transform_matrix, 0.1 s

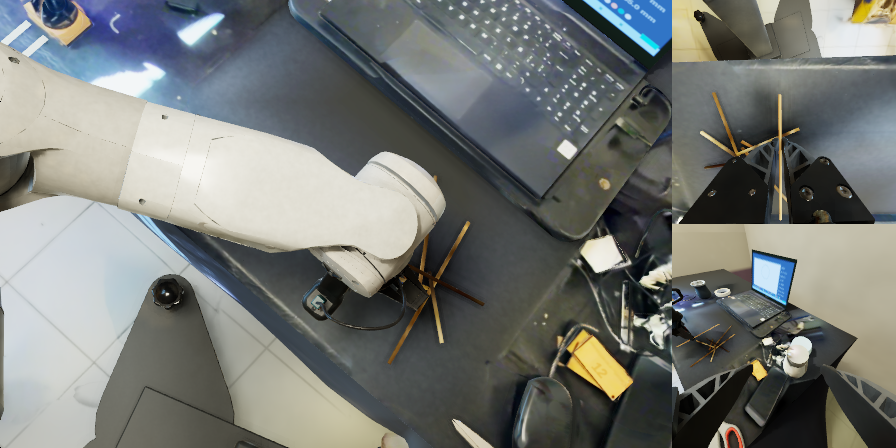R 250 -417 250, 76 26 -60, 35 -94 3, 82. L 333 8 50, 9 -4 -100, 39 92 0, 2. Camera 138 50 862, 27 1 -96, 32 -94 8
right matrix: 0.556 0.345 0.756 0.250 0.228 -0.938 0.261 -0.417 0.799 0.027 -0.600 0.250; gripper: 0.082
left matrix: -0.916 0.392 0.089 0.333 0.389 0.920 -0.043 0.008 -0.099 -0.004 -0.995 0.050; gripper: 0.002

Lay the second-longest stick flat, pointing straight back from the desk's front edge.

left matrix: -0.922 0.383 0.054 0.345 0.383 0.924 -0.024 0.071 -0.059 -0.002 -0.998 0.050; gripper: 0.000
